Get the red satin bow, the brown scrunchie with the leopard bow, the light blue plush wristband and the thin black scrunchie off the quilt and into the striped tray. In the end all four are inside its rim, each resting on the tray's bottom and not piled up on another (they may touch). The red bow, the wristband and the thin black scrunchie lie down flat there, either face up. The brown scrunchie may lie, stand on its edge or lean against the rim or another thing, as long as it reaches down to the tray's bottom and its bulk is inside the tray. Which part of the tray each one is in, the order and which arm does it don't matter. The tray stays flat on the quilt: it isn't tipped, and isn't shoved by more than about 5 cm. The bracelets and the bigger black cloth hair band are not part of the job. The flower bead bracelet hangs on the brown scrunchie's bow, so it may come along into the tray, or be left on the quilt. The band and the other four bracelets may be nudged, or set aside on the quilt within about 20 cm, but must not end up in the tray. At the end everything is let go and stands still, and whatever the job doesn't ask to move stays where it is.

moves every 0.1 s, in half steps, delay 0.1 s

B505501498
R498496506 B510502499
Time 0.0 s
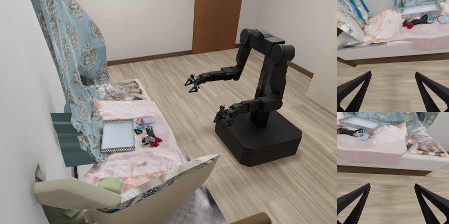C534 R540773742417552480468486594099e649751787 L586773610425553461465519592099e699751645

R498496506 B515503500
R496496505 B518504500
R496498505 B520505500
R498498506 B520505500
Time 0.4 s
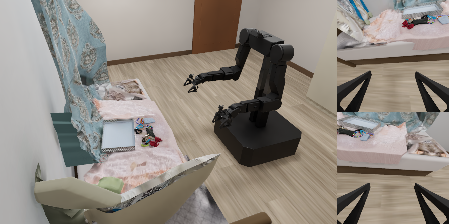C534 R537773741417552480468486594100e647751786 L584773609425553461465519592099e696751643

R499498504 B520505500
R499498502 B520505500
B520505500
B520505500
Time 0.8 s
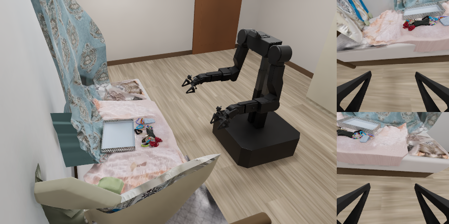C534 R533773738417552480468486594100e642751783 L580773606425553461465519592099e692751641

B520505500
B520505500
B520506500
B520506500
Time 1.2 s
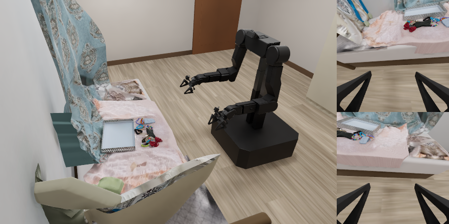C534 R528773736417552480468486594100e638751781 L575773604425553461465519592099e688751638

B520506500
B520505500
B520505500
B520505500
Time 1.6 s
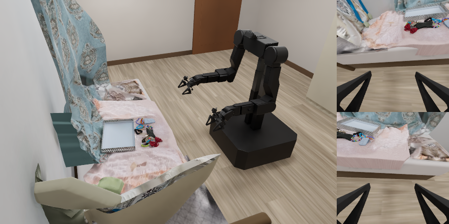C534 R524773733417552480468486594100e634751778 L571773601425553461465519592099e684751636

B520505500
B520505500
B520505500
B520505500
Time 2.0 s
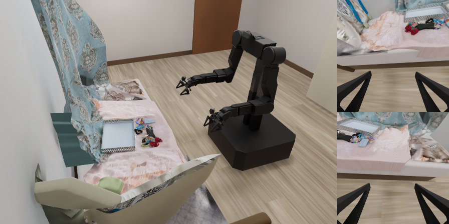C534 R520773731417552480468486594100e629751776 L567773599425553461465519592099e679751633

B520505500
B520506500
B520506500
B520506500
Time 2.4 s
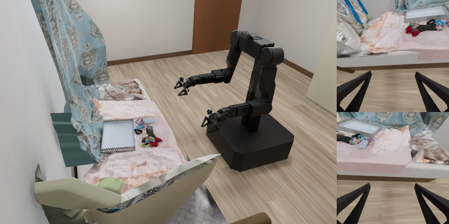C534 R516773728417552480468486594100e625751773 L562773596425553461465519592099e675751631

B520505500
B520505500
B520505500
B520505500
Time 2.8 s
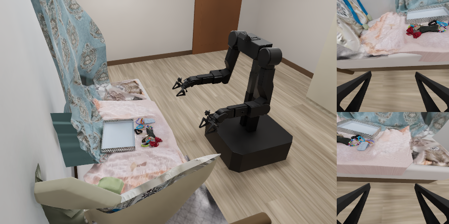C534 R511773726417552480468486594100e621751770 L558773594425553461465519592099e671751628

B520505500
B520505500
B520505500
B520505500
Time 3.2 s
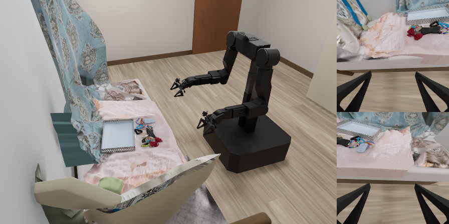C534 R507773723417552480468486594100e617751768 L554773591425553461465519592099e666751626

B520506500
B520506500
B520506500
B520505500
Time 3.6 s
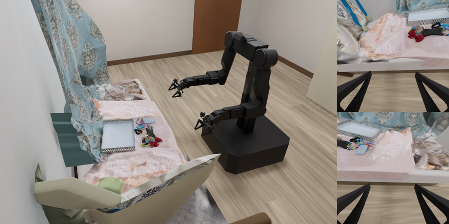C534 R503773721417552480468486594100e612751766 L550773589425553461465519592099e662751623

B520505500
B520505500
B520505500
B520505500
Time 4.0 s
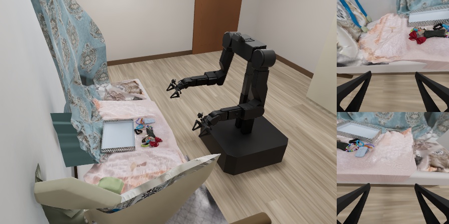C534 R498773718417552480468486594100e608751763 L545773586425553461465519592099e658751621

B520505500
B520505500
B520505500
B520506500
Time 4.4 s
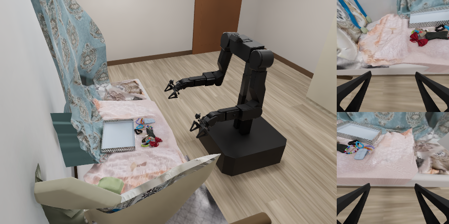C534 R494773716417552480468486594100e604751761 L541773584425553461465519592099e654751618

B520506500
B520506500
B520505500
B520505500
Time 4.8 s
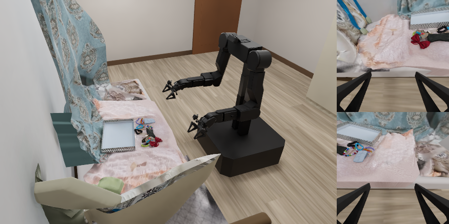C534 R490773713417552480468486594100e600751758 L537773581425553461465519592099e649751616

B520505500
B520505500
B520505500
B520505500
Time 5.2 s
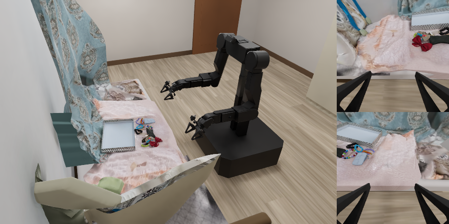C534 R486773711417552480468486594100e595751755 L533773579425553461465519592099e645751613

B520505500
B520505500
B520506500
B520506500
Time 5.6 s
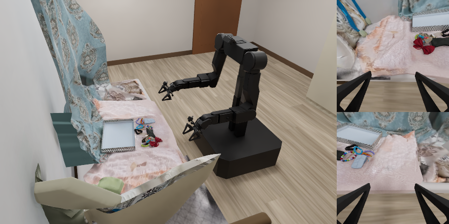C534 R481773708417552480468486594100e591751753 L528773576425553461465519592099e641751611

B520506500
B520505500
B520505500
B520505500
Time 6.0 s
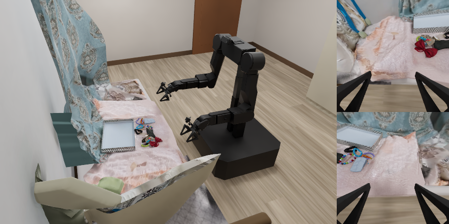C534 R477773706417552480468486594100e587751750 L524773574425553461465519592099e637751608

B520505500
B520505500
B521505500
B521505500
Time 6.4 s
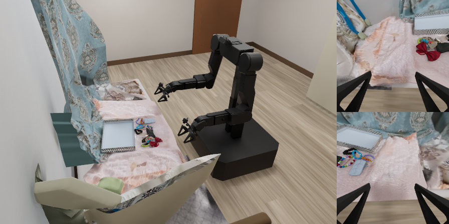C534 R473773703417552480468486594100e583751748 L520773571425553461465519592099e632751606

B521505500
B520506500
B520506500
B520506500
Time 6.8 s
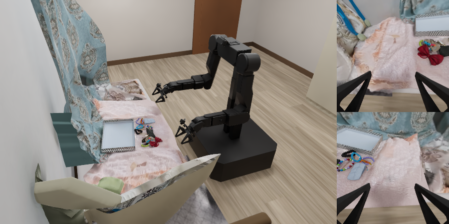C534 R468773701417552480468486594100e578751745 L515773569425553461465519592099e628751603

B520505500
B520505500
B520505500
B520505500
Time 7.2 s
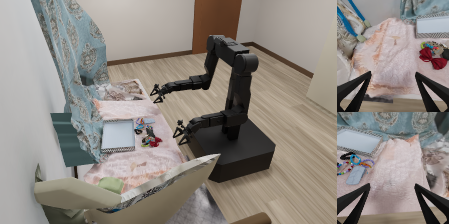C534 R464773698417552480468486594100e574751743 L511773566425553461465519592099e624751601

B520505500
B520505500
B520505500
B520505500
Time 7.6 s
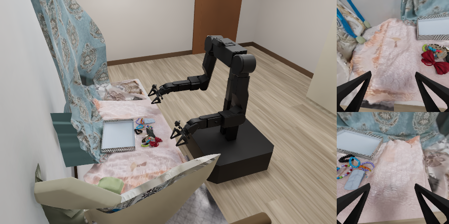C534 R460773696417552480468486594100e570751740 L507773564425553461465519592099e619751598

B520506500
B520506500
B520506500
B520505500
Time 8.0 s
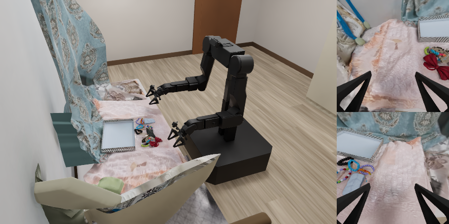C534 R456773693417552480468486594100e565751738 L503773561425553461465519592099e615751596

B520505500
B520505500
B520505500
B520505500
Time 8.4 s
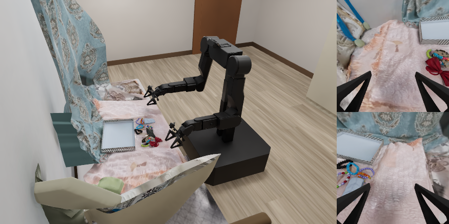C534 R451773691417552480468486594100e561751735 L498773559425553461465519592099e611751593

B520505500
B520505500
B520505500
B520506500
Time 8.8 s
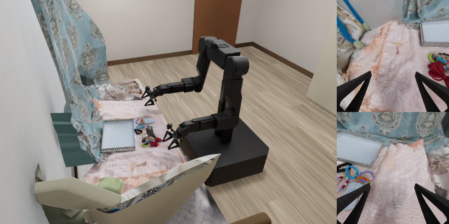C534 R447773688417552480468486594100e557751733 L494773556425553461465519592099e607751591

B520506500
B520506500
B520505500
B520505500
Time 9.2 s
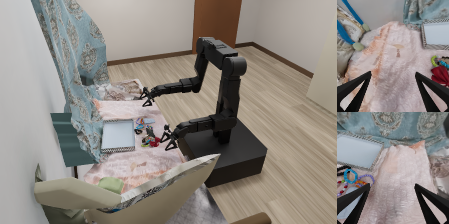C534 R443773686417552480468486594100e553751730 L490773553425553461465519592099e602751588

B520505500
B520505500
B520505500
B520505500
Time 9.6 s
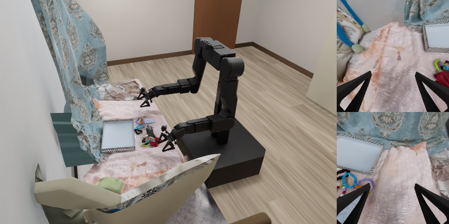C534 R439773683417552480468486594100e548751728 L486773551425553461465519592099e598751586

B520505500
B520505500
B520506500
B520506500
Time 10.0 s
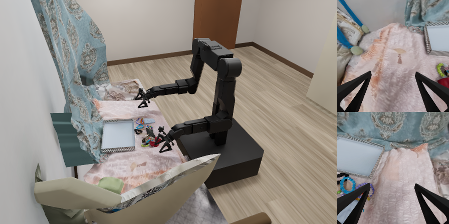C534 R434773681417552480468486594100e544751725 L481773549425553461465519592099e594751583

B520506500
B520505500
B520505500
B520505500
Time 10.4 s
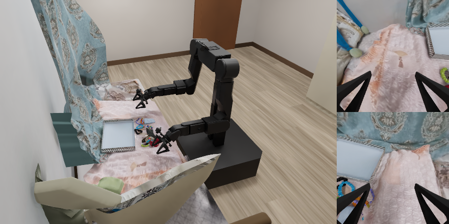C534 R430773678417552480468486594100e540751723 L477773546425553461465519592099e590751581

B520505500
B520505500
B520505500
B520505500
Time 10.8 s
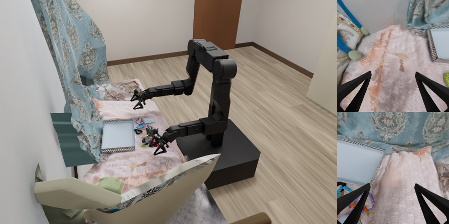C534 R426773676417552480468486594100e535751720 L473773544425553461465519592099e585751578

B520505500
B520506500
B520506500
B520506500
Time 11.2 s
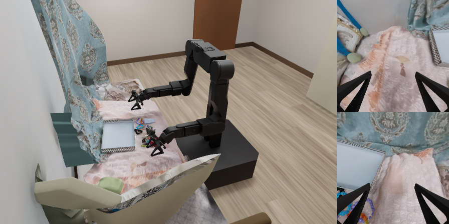C534 R422773673417552480468486594100e531751718 L468773541425553461465519592099e581751576

B521505500
B521505500
B521505500
B515504500
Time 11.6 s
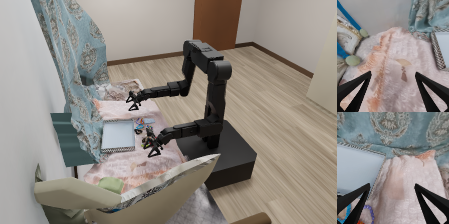C534 R417773671417552480468486594100e527751715 L464773538425553461465519592099e577751573

B510503500
B505502500
hold
hold
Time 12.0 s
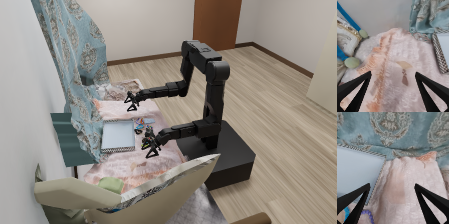C534 R415773669417552480468486594100e524751714 L462773537425553461465519592099e574751572

hold
R500512500e500514500 L500512500e500514500
R499526502e500528500 L500526500e500528500
R500540500e500540500 L500540500e500540500
R499552502e500552500 L500552500e500552500
R500562500e500562500 L500562500e500562500
R499558502e500558500 L500558500e500558500
R500550500e500552500 L501552498e501552498
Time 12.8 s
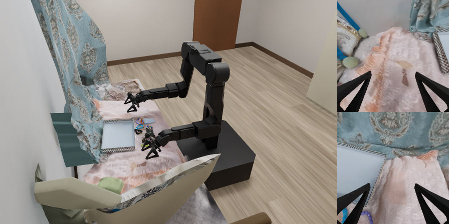C534 R415776669417551480468486594100e524753714 L462776537424552461465519592099e574753572

R499544502e500548500 L501548498e501548498
R500544500e500544500 L500544500e500544500
R499540502e500540500 L502540501e500542500
R500536500e500536500 L502536501e500536500
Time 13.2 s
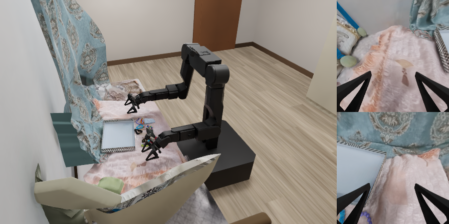C534 R415779669417551480468486594100e524756714 L462779537424552461465519592099e574756572

R499532502e500532500 L500534500e500532500
R499530502e500528500 L500528500e500528500
R499524502e500524500 L500524500e500524500
R499520502e500520500 L500520500e500520500
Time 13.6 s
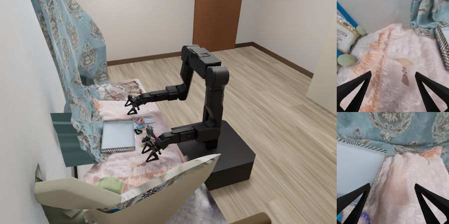C534 R415782669417551480468486594100e524759714 L462782537424552461465519592099e574759572

R499516502e500516500 L500516500e500516500
R499510502e500514500 L500512500e500514500
R501512503e500514500 L502512501e501514498
R499512502e500514500 L500514500e501514498
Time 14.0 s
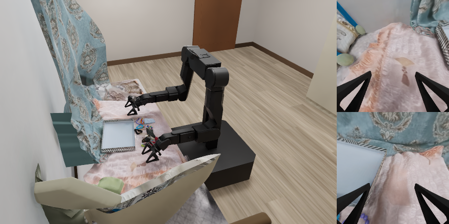C534 R415784669417551480468486594100e524761714 L462783537424552461465519592099e574761572

R499512502e500514500 L500512500e500514500
R499512502e500514500 L501512498e501514498
R499512502e500514500 L501514498e501514498
R501512503e500514500 L501512498e501514498
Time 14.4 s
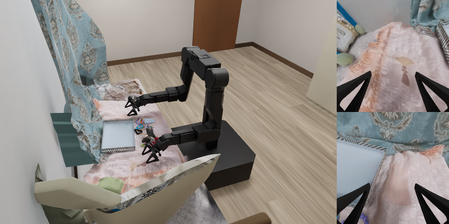C534 R415785669416551480468486594100e524762714 L462784537424552461465519592099e574762572

R501510503e500512500 L503512499e501512498
R499508502e500510500 L500510500e500510500
R499506502e500508500 L502508501e500508500
Re500506500 L500504500e500506500
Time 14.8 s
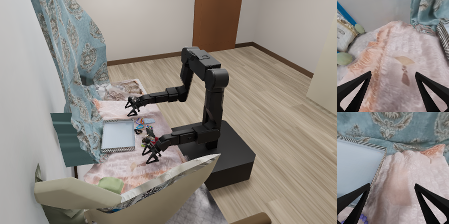C534 R415785669417551480468486594100e524763714 L462785537424552461465519592099e574763572

Re500506500 Le500506500
hold
L503504499
L502504501
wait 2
L498502512501506496493
L497502527503514492493
L495498545502524488500
L492492559503534486500
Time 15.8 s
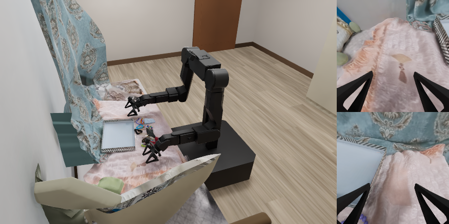C534 R415785669417551480469486594100e524763714 L461787541425557467472519594092e574763571

L494486566501540484500
L495486570501542479500
L487480576502544482500
L483476574501546484500
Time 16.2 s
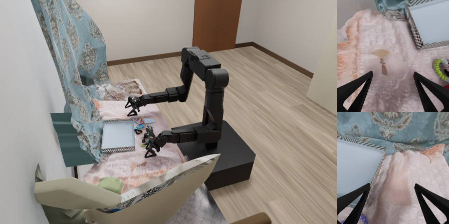C534 R415785669417551480469486594100e524763714 L462789557430570491503515599092e573761565

L487482574502546482500
L490488573502544482500
L490494573503544480500
L492502571502544475500
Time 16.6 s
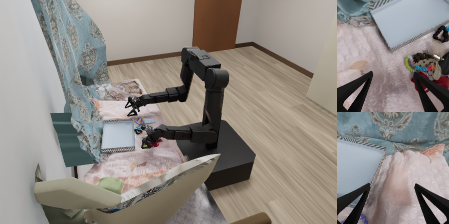C534 R415785669417551480469486594100e524763714 L460785575441579517538509592092e565757560

L494504568502542475500
L492504573503542478500
L493506576504542476500
L492508584506542477500
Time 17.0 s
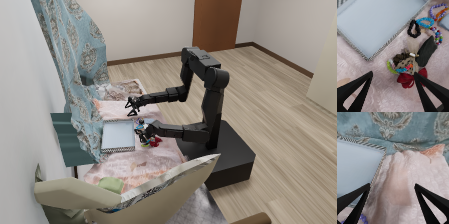C534 R415785669417551480469486594100e524763714 L460785589464587534565498576092e552753556

L494518568504534482500
L498530550503524484500e445472487
L501544528502512488500e465478484
L497550501496506494500
